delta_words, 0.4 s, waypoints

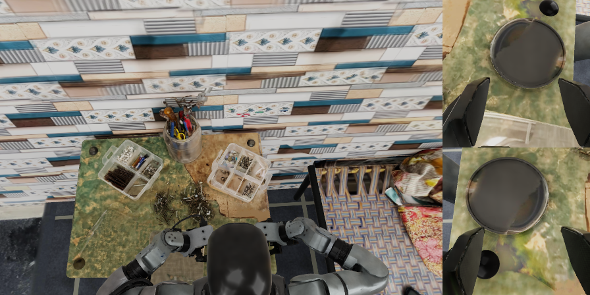R 114 1032 210, -68 74 -4, -3 2 100, 64. L -13 1029 193, 72 69 6, 16 -8 -98, 60. Camera 1095, 1 89 45, 100 -1 0

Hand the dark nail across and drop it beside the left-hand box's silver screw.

R right 4 up 3 away 28 tipnear 1 cw 11 tipright 3 close 1 L left 6 up 15 away 15 tipnear 4 ccw 4 tipright 9 close 7
